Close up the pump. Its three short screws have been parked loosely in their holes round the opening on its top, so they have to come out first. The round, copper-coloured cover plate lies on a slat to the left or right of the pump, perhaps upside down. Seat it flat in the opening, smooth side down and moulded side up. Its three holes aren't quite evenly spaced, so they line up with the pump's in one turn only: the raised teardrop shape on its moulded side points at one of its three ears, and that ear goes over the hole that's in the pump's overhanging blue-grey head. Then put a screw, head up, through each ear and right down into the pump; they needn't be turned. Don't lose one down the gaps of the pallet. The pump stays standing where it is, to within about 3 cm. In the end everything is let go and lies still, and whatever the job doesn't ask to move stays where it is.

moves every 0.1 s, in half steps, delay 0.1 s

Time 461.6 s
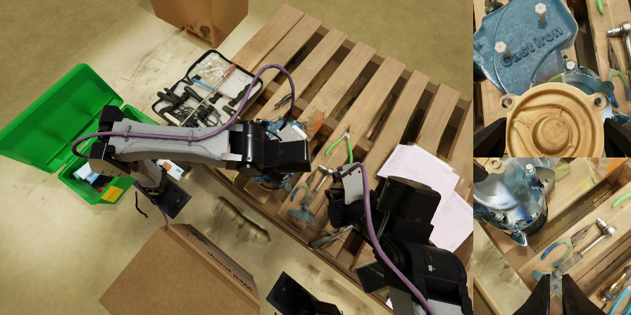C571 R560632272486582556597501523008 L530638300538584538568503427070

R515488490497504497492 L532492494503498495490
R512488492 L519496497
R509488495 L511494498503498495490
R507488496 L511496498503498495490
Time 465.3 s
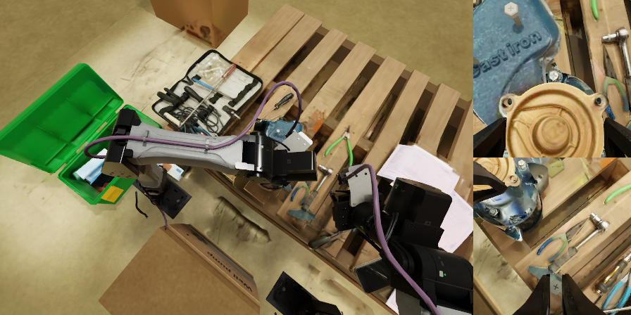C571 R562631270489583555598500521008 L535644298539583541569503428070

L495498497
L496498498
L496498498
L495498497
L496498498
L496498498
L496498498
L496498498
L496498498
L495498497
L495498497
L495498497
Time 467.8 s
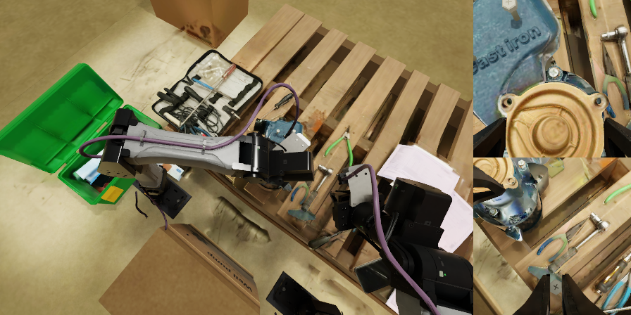C571 R562631270489583555598500521008 L534645298540582540568502426070

hold
L500498500498500501520
L500496500500500500520
L500498500500500500514
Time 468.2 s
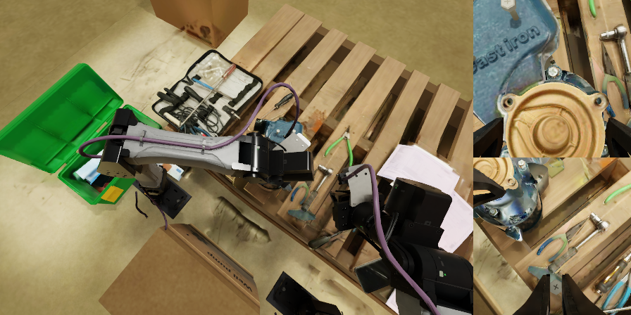C571 R562631270489583555598500521008 L534644298541582539567502426082

hold
hold
hold
L500504500
hold
hold
hold
L500504500
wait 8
L500492500
L502480499
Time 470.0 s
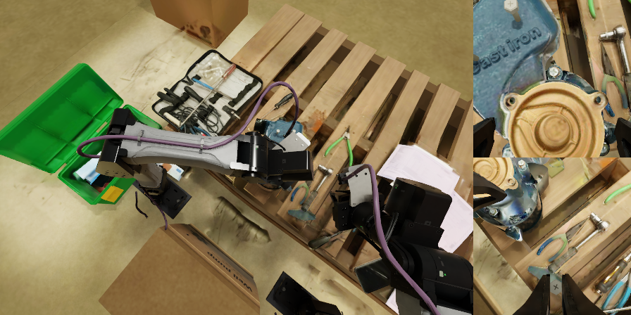C571 R562631270489583555598500521008 L534644298541582539567502426089

L503462500
L501452502
L493452501
L486454499
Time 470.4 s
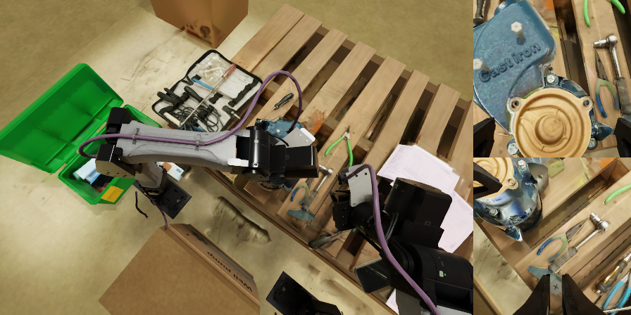C571 R562631270489583555598500521008 L535636298543581539567500426089

L455470497499500508500
L429482495499500508500
R489500512 L407494494500500506500
R480500523 L394490492
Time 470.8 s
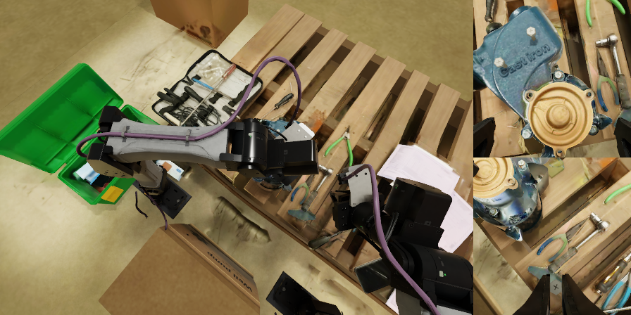C571 R562631270489583555598500521008 L530632298541582539567502426089

R474500534 L394490492
R480498528 L429494495
R476494537 L431502497
R470492545504504499492 L425506497
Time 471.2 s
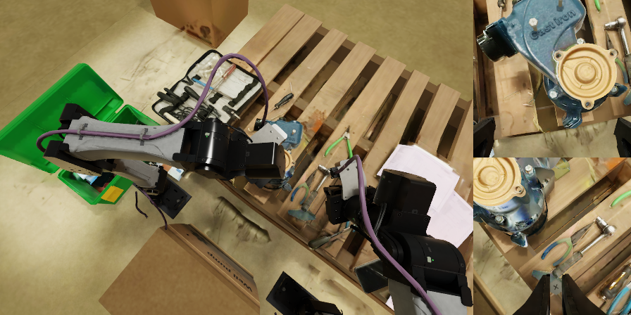C571 R559632273488584553598501522008 L516629296542582538566501425089

R458492555 L405508495
R473496542504504499492 L428500500
R470496548504506499492 L433498503503494500500
R462492557504506499492 L435506504503494503500
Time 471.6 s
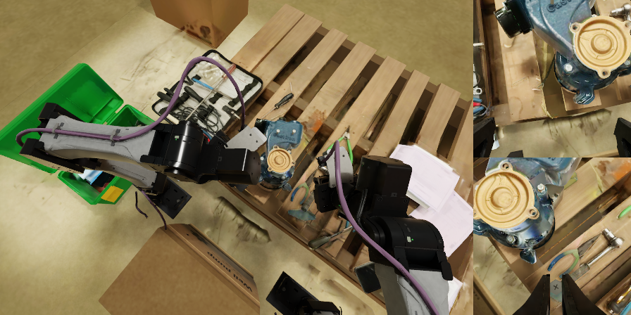C571 R553632280488584553597500522008 L505629294543582537566500425089

R446490574504504499492 L423510501504496505500
R461494556504506499492 L439506503504496502500
R465496554504508499492 L447504507503494500500
R461494556504508499492 L453508507504494502500
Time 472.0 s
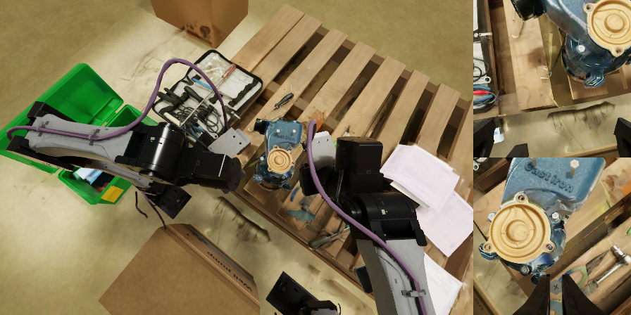C571 R545632289487584553597500523008 L496629293543583537566500424089

R447492570504506499492 L449510505503494503500
R460496554 L459506504503496503500
R463500551 L467506508504494502500
R463498551503506500492 L473508508504496502500
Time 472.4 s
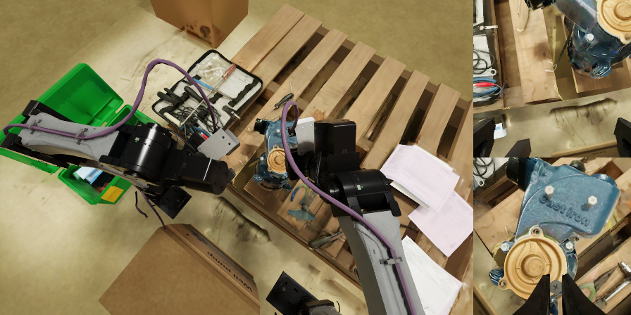C571 R538631298488583554597500522008 L491629293542583537566500425089

R457496554 L474508507504496502500
R460506546 L478506509
R469512535 L484506509
R480510520 L489508509
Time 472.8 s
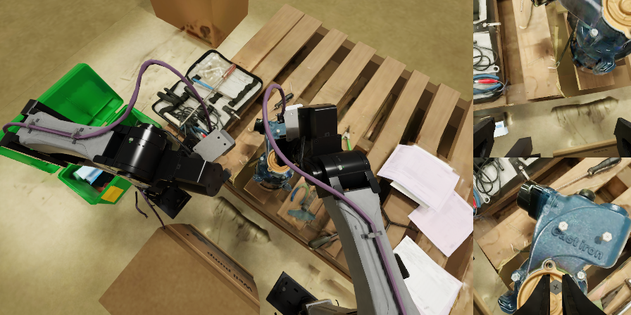C571 R532631307488582555598500522008 L488629293542583537566500425089

R489510509 L491508508
R494512502 L491508508
R496514501 L491506508
R496518501 L491508508
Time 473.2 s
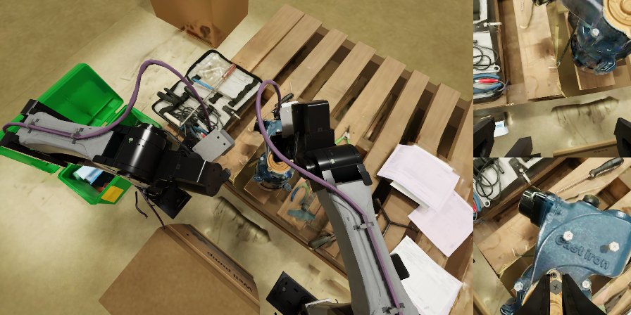C571 R531632308488583555598500521008 L488629293542583537566500425089

R496522501 L491506508
R496524501 L491506508
R496524501 L491506508
R496520501 L491506508
R496520501 L491506508
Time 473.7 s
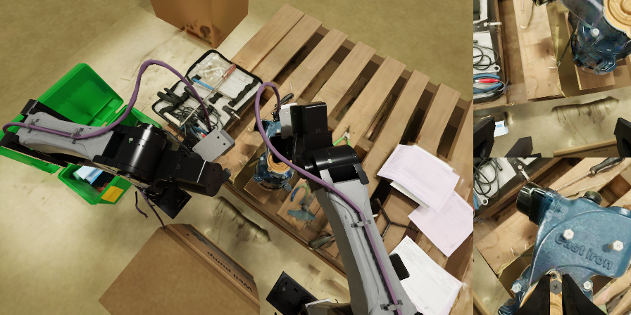C571 R531634308488583554598500521008 L488629293542583538567500425089

R496518501 L492506507
R496516501 L495502504
R494514500
R496514498
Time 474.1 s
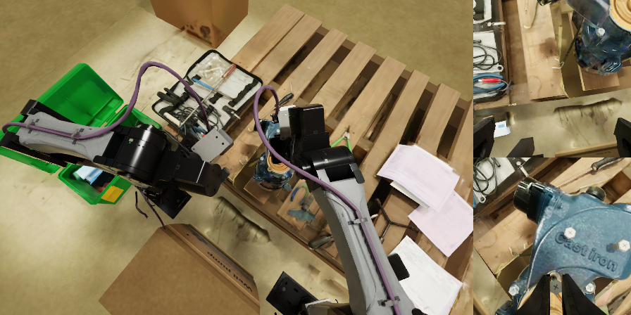C571 R531637308488584554598500521008 L487629293541582539567502426089

R496510498
R496506498
R496500498
R496498498
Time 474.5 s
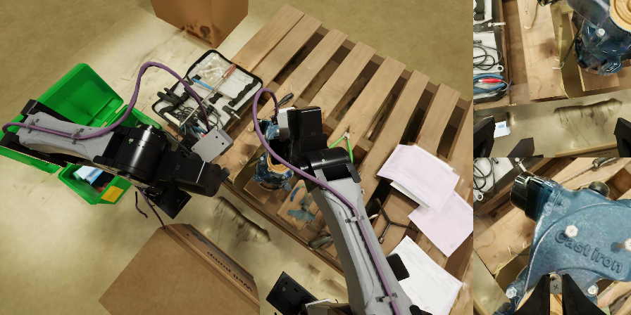C571 R531639309489584553598500521008 L487629294541582539567502426089

R496498498
R496498498
R496498495
R496498495
R496498495
R496496495
R496496495
R496496495
R496496495
R496496495
R496496495
R496496495
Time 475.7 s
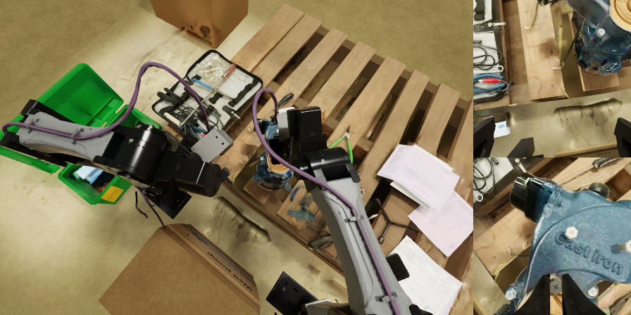C571 R531639309489584554598500521008 L487629294541582539567502426089

R497494497
R499492498
R500490500
R500492500
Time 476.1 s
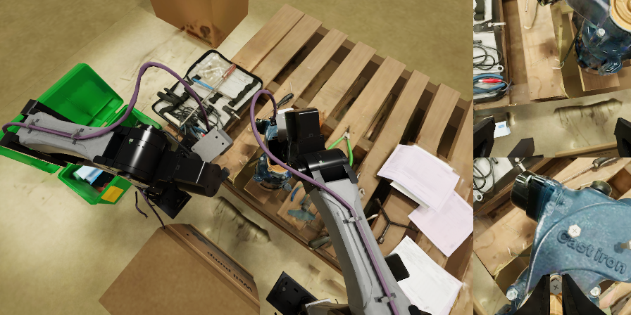C571 R530639309489583554598500520008 L487629294541582539567502426089

R499494498
R499494498
R499498498
R499500498
R500502500
R500502500
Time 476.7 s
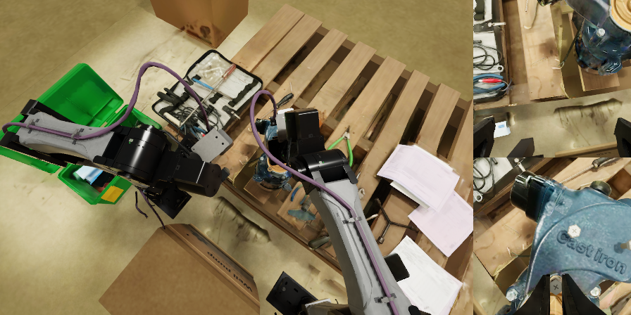C571 R530640308489583554598500520008 L487629294541582539567502426089

R500502500
R500502500
R500504497
R502504499
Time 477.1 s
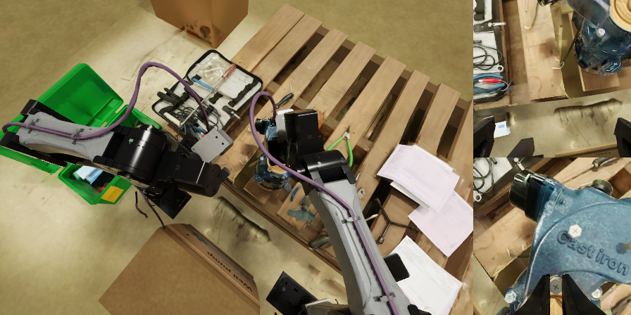C571 R530641309489583554598500520008 L487629294541582539567502426089

hold
hold
R502496499
R500496497
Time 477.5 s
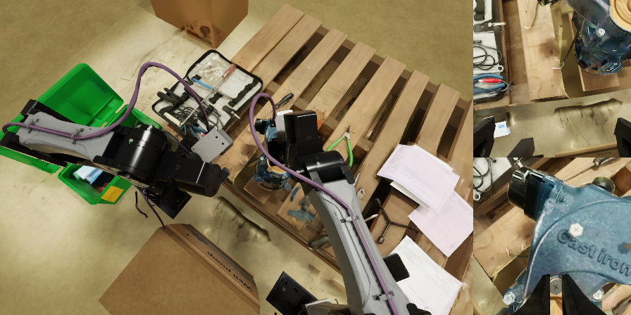C571 R530642309489583554598500520008 L487629294541582539567502426089

R502496499
R502496499
hold
hold
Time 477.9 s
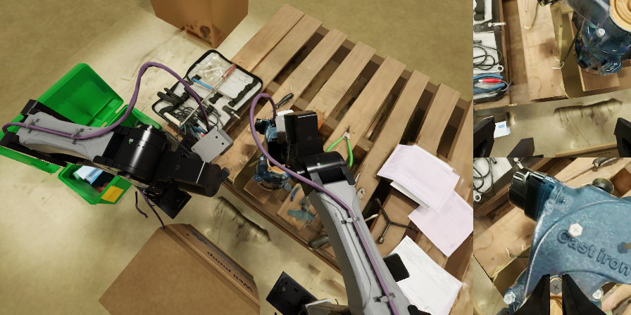C571 R530641309489583555598500520008 L487629294541582539567502426089

R500500500
R501502502
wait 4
R500504503
R500506503
R501508502
R501510502
R501510502
R500508503
